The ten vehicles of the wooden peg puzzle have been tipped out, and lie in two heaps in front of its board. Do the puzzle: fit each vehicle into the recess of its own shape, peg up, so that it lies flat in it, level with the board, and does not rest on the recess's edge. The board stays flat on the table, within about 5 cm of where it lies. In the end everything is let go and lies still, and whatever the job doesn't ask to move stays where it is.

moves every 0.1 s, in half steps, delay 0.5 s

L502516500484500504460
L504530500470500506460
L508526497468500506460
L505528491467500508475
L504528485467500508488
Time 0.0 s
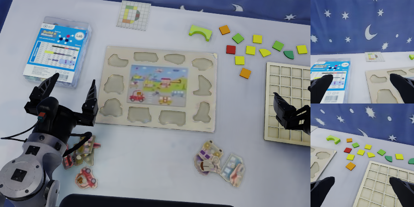C570 R579666318482559579598503520083e558653202 L456666327521528594598500478082e431638189

L504526483469500508500
L503524477468502506500
L503522473468500506500
L500520468467500508500
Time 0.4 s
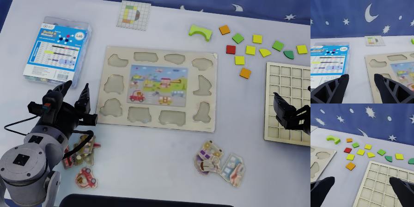C570 R579666318482559579598503520083e558653202 L456673325519548585598500479032e430642193

L499520462465502510500e335464603
L492524449457502513500e341452618
L488528435450504516500e374456619
L484524423446504517500e405464613
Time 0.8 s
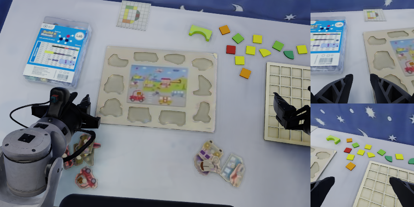C570 R579666318482559579598503520083e558653202 L457680320516569571598499479025e428646200

L482518418444504519500e432470603
L480508418446504519500e422446619
L482502418448504517500e401402645
L476494420452502518500e406374651
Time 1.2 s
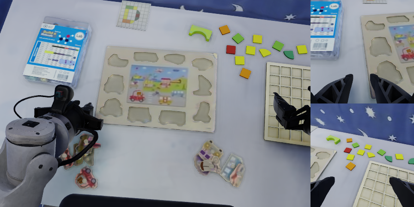C570 R579666318482559579598503520083e558653202 L458682315514580558598497480025e410643213

L469488431458500517500e439380624
L480484450469500512500
L489486463477500509500
L492488469481500506500e494450547
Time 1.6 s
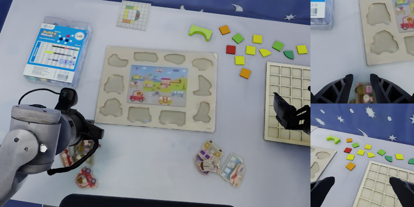C570 R579666318482559579598503520083e558653202 L458685303510594531598496479025e397636231

L492492487491500505500
L495494491492500503500
L498494482488500503500
L494492485490500503500
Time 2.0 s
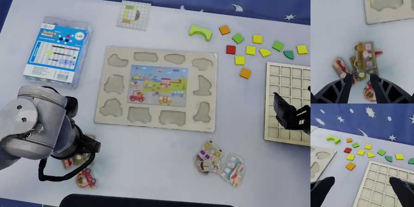C570 R579666318482559579598503520083e558653202 L455683288502600502598499479025e385616253

L493494489492500503500
L495496489492500503500
L497494488492500503500
L497494488492500503500
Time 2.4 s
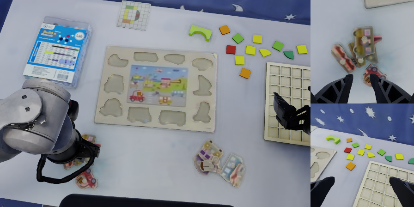C570 R579666318482559579598503520083e558653202 L454681283499600493598499478025e384610259

L497496490
L498498496
hold
hold
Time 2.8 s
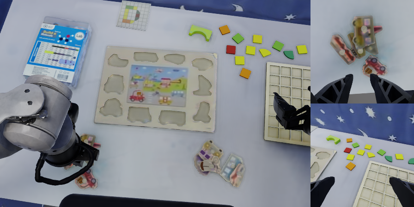C570 R579666318482559579598503520083e558653202 L453680280497599486598500478025e384606262

hold
L510516487498484500500
L519528475496472500500
L517526476496478499500
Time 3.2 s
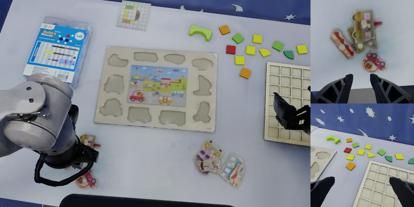C570 R579666318482559579598503520083e558653202 L453679279496599484598500478025e384605263

L510524485498486498500
L508524487498488500500e503496508
L506522487498488500500e503496512
L505518495500490500500
L503516496498492500500
L505514493498494500500
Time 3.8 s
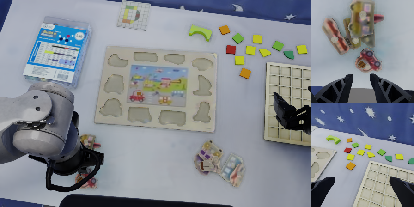C570 R579666318482559579598503520083e558653202 L456683275499598482600500493025e385607263

L505514493500494500500
L505514493500494500500
L505512493498494500500e503494512
L504508498e503492512
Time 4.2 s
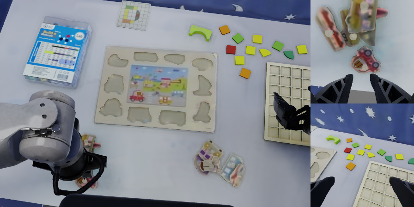C570 R579666318482559579598503520083e558653202 L457687273500598481600500501025e385607264

L500502504
hold
hold
hold
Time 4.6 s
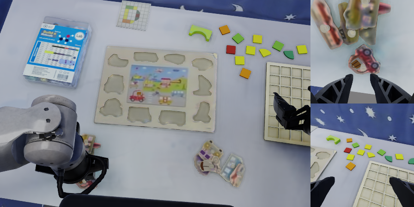C570 R579666318482559579598503520083e558653202 L458690271501598480600500505025e385608264

L501514506
L501528512
L499526506
L498520498
L500514496
L500510496
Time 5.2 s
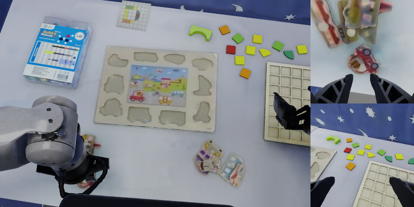C570 R579666318482559579598503520083e558653202 L458691271501598480600500506025e386607266

L500506498e501492510
L500504498e501490512
L500502504502500500475
L500500502502500500475
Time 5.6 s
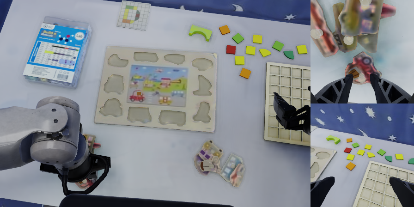C570 R579666318482559579598503520083e558653202 L458695272501598480600500506025e387608266

L500500502500500502489
L500500500500500500491
L500500500500500500491
L498500500500500500491
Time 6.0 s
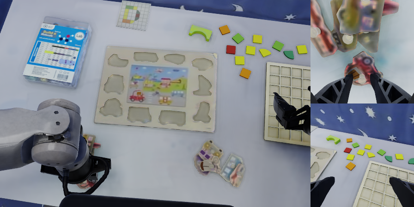C570 R579666318482559579598503520083e558653202 L458696272501598479600500506018e387607268

L500492500
L500484500
L500470502
L500460502
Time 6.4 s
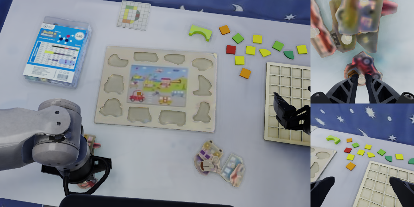C570 R579666318482559579598503520083e558653202 L458696272501598480600500506010e387607268

L502472502
L502490500
hold
hold
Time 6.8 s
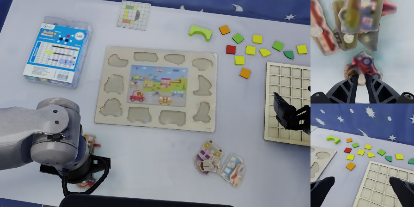C570 R579666318482559579598503520083e558653202 L458694272501598479600500506010e387607267

hold
L503494512502516500491
L507490523506530497491
L512490533507536495491
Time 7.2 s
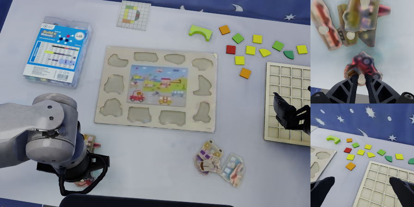C570 R579666318482559579598503520083e558653202 L458690272501598480600500506010e386605267

L508492533506536497491
L508494533506536497491
L508496533506536497491
L508496533506536499491e516484532
L508496533506536499491e516478534
L506496532504538500491
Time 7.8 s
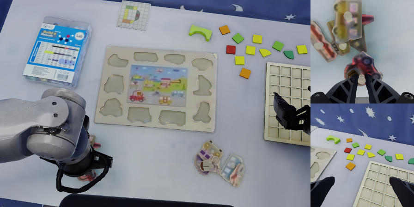C570 R579666318482559579598503520083e558653202 L460688276499598482599498485010e388605270

L506498532504536500491
L508500531504536500491
L510500531502536500491e518478530
L510500531502536500491e520472532
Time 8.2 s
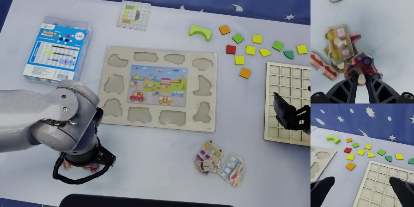C570 R579666318482559579598503520083e558653202 L461687282497599487591498458010e391604276

L506498533504538501491
L506500530502538502491
L508500529502536502491
L502498534502536504491
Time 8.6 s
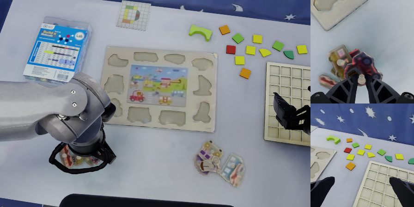C570 R579666318482559579598503520083e558653202 L463686288494599491576498435010e394602281

L502498534502536504491
L500498536504536503491
L502500534502536504491e552438526
L504500532501536506491e551448522
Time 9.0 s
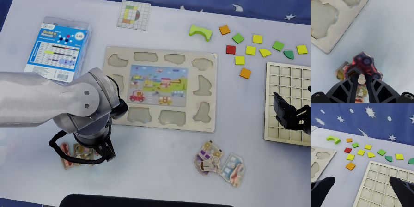C570 R579666318482559579598503520083e558653202 L465686294492600494555499417010e399595287

L504500534503536506491
L504502532501536506491
L504502530501536506491e554456513
L504502532501536506491e568444512
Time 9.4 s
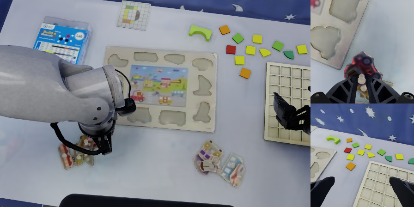C570 R579666318482559579598503520083e558653202 L467686301490600498530501405010e409579295

L502500534501536506491
L502502534501536506491
L504504534501536508491e567462504
L504504532501536508491e571466503
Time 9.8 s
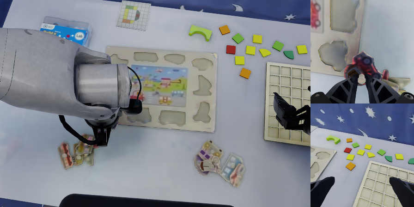C570 R579666318482559579598503520083e558653202 L468686307487599502503503400010e418572299

L504504534501534508491
L501504522500518504491
L500504518500516504491
L500504518499520506491
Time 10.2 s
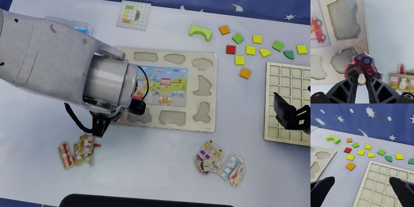C570 R579666318482559579598503520083e558653202 L470687313485599506476502403010e430563301

L502504520499520504491
L502502516500514502491
L497506508500506502491
L499512504
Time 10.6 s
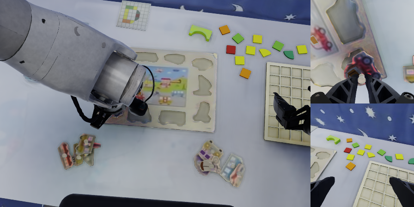C570 R579666318482559579598503520083e558653202 L471688318483598509457501410010e440559301

L498516500
L498512500
L498506502
L498502502
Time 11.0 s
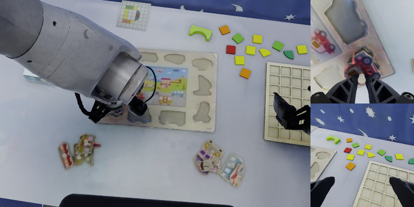C570 R579666318482559579598503520083e558653202 L472689320482598511446499416010e444558301

hold
hold
L496512500502500502491
L492522499
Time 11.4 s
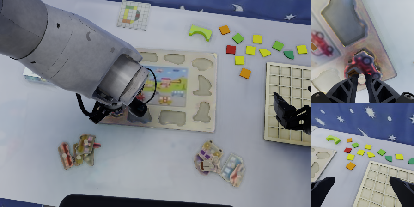C570 R579666318482559579598503520083e558653202 L472691320482598510446499416010e445560302

L494518499
L498508502
L500504502
L500504500
L500504500
L498506502
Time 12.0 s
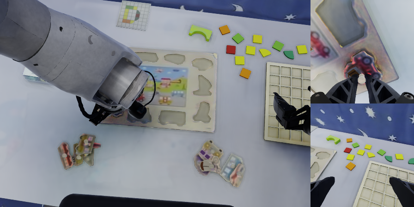C570 R579666318482559579598503520083e558653202 L471693320481598511446499416010e445562303

L498506502
L500506500
L500502500502500500515
L500502500502500500515
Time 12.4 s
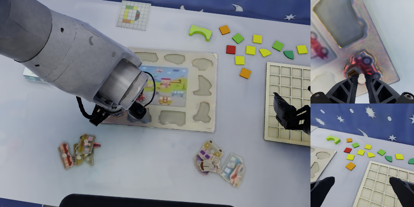C570 R579666318482559579598503520083e558653202 L471694320481598511446499416010e445563303

L500502498500500500512
hold
hold
hold
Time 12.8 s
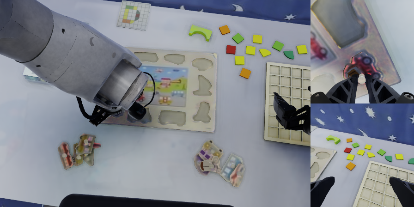C570 R579666318482559579598503520083e558653202 L471695321481597512446500416011e445564303

hold
L500490498
L500480500
L500468502
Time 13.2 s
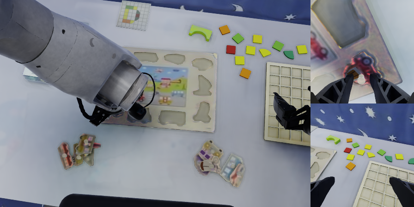C570 R579666318482559579598503520083e558653202 L471695321481597512446500416024e445563303

L502460500
L502474500
L502490500
hold
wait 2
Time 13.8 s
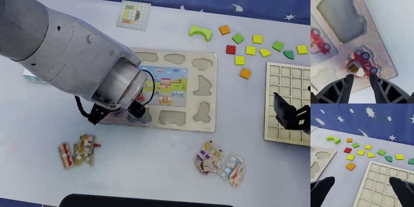C570 R579666318482559579598503520083e558653202 L470691321481597512446500416024e444561302

L485490478487498496500
L470480455475496491500
L460484453473496491500
L464494452473496491500
L464500454473496493500
L469502462479496495500
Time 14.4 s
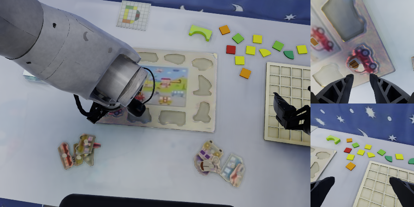C570 R579666318482559579598503520083e558653202 L470688319482598510446499416024e443558301

L476502473483496494500e465508494
L481506478487498496500e471512498
L484510484490498497500
L486510486492498499500
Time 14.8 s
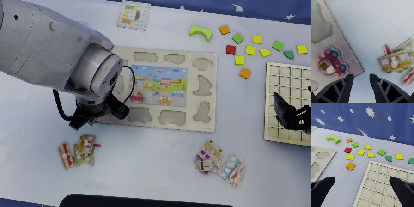C570 R579666318482559579598503520083e558653202 L463686309489599489448485416024e434555298

L489508491494498499500
L491506489494500499500
L489508491494500499500
L489508491494498499500
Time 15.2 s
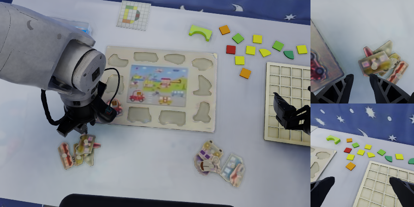C570 R579666318482559579598503520083e558653202 L459687303493597477449477417024e428556297

L489506491494498499500
L494504497
L496502500
hold
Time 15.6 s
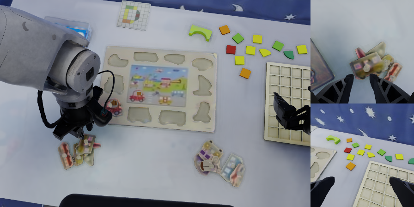C570 R579666318482559579598503520083e558653202 L457688300494596472449473418024e426558297

hold
hold
L505512493
L512522486502500498500
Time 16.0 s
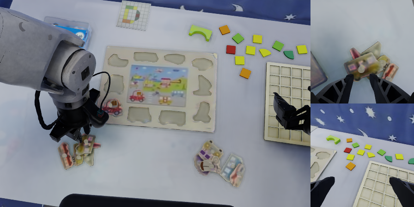C570 R579666318482559579598503520083e558653202 L456689298495595469450471419024e425559297

L512522486
L505516489
L501512496
L502510498
L500506500
L500504502
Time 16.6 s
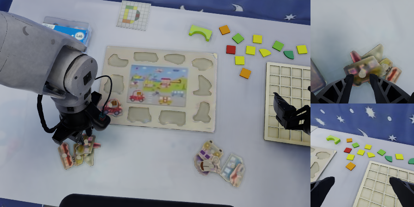C570 R579666318482559579598503520083e558653202 L457692297496595469450472418024e426561298

L500502504502500502477
L500502504500500502477
L502500502500500500490
L502500500500500498491
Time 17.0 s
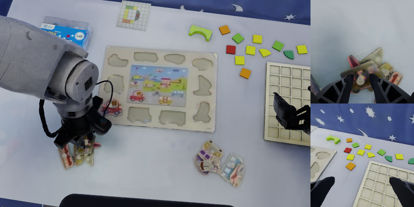C570 R579666318482559579598503520083e558653202 L457694295496595469450471419024e426562299

L502500500500500500491
L502500500500500500491
L500492500
L500484500
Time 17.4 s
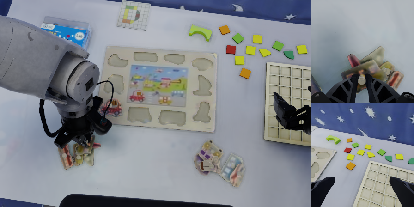C570 R579666318482559579598503520083e558653202 L457694296495595469450471418010e426563299

L500470500
L500460498
L500472498
L500490498
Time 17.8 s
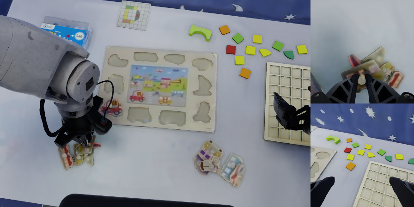C570 R579666318482559579598503520083e558653202 L457694296496595469450472418010e426562299

hold
hold
hold
hold
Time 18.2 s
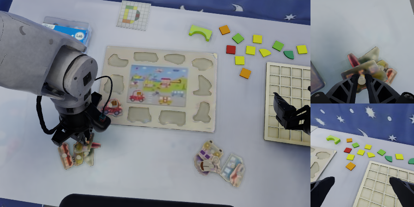C570 R579666318482559579598503520083e558653202 L458688296496595470450472418010e425558297

hold
L509498507504486503491
L520496514507470509491
L528496517509466509491
L528498517509466509491
L528498517507466509491
L528498517507466507491
L527500519509466507491e489522505
